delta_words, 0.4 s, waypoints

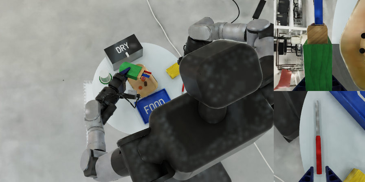R 247 1318 450, -11 81 -58, -98 -1 17, 18. L -36 1254 465, 54 30 79, -1 94 -34, 24. Camera 1377, 0 96 28, 100 0 0

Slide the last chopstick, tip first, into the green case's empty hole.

R right 1 down 7 near 2 tipaway 0 open 1 L right 0 close 24
